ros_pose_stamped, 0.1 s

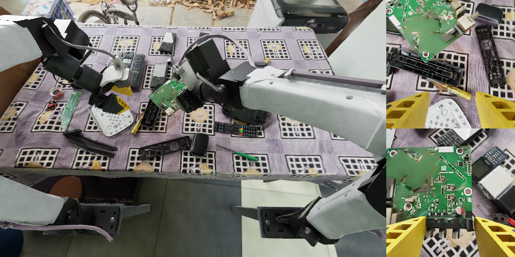R 368 9 112, 45 41 -80, 71 -71 3, 54. L 332 199 139, 0 -59 -81, -99 -10 7, 51. Camera 54 -5 542, 42 0 -91, 2 -100 0
right_pose: {position: {x: 0.3679, y: 0.0094, z: 0.1121}, orientation: {x: -0.873, y: -0.368, z: -0.301, w: 0.108}}
right_gripper: {position: 0.0541}
left_pose: {position: {x: 0.3324, y: 0.1993, z: 0.1388}, orientation: {x: 0.714, y: -0.629, z: 0.204, w: 0.231}}
left_gripper: {position: 0.0514}

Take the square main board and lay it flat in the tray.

right_pose: {position: {x: 0.3706, y: 0.0314, z: 0.0991}, orientation: {x: -0.817, y: -0.488, z: -0.264, w: 0.155}}
right_gripper: {position: 0.0137}
left_pose: {position: {x: 0.3310, y: 0.1616, z: 0.1602}, orientation: {x: 0.649, y: -0.672, z: 0.243, w: 0.262}}
left_gripper: {position: 0.0502}
